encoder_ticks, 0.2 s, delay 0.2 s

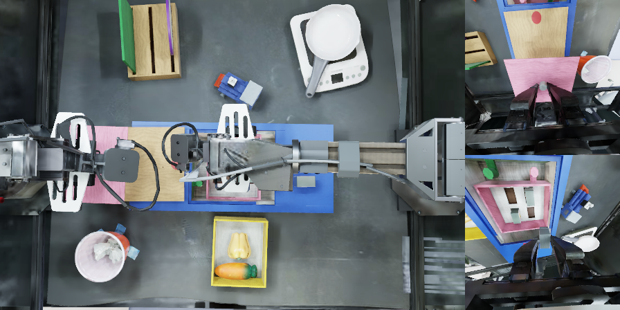R joints -2 24 -17 -9 93 0, 47 -41 140, 16 -21 -96, 99 1 16, 21. L joints 1 -25 31 0 82 2, 6 245 197, 0 -4 -100, -100 3 0, 15. Camera -17 -1 848, 6 -1 -100, 0 -100 1
2022,2325,1853,1945,3111,2044,21,2057,1761,2395,2052,2983,2070,15

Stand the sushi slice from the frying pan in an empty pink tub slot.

2044,2367,1871,1940,3058,2068,0,2064,1783,2401,2054,2984,2071,0
